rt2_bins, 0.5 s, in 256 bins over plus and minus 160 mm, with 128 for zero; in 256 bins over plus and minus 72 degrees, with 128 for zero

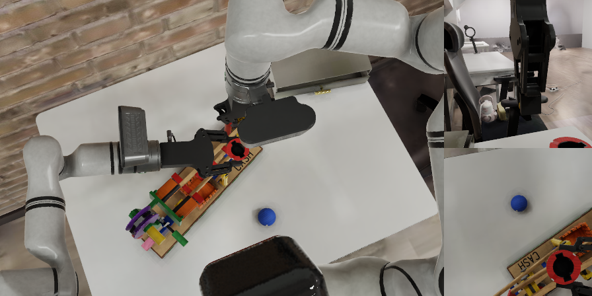R 336 -102 290, 0 0 -100, 14 99 0, 17. L 302 -73 226, -27 -93 -24, -96 28 -2, 39. Camera 116 27 990, 25 -11 -96, -39 -92 0

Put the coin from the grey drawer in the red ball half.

0 125 139 138 128 128 128 255 128 128 128 128 128 128 255
